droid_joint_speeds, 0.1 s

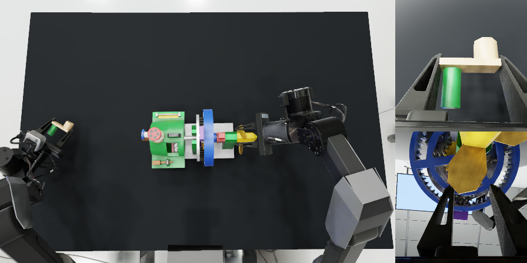R joints 16 109 -113 53 43 102, 409 -108 147, -1 79 -61, -99 -9 -10, 34. L joints 31 111 -42 -73 -56 20, 449 426 61, 82 -42 -38, -52 -84 -19, 54. Camera 325 3 853, 14 0 -99, 0 -100 0

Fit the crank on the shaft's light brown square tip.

[-0.04, -0.16, -0.05, 0.26, -0.36, -0.65, 0.63, -0.20, -0.12, 0.08, 0.01, -0.23, 0.48, 0.87]
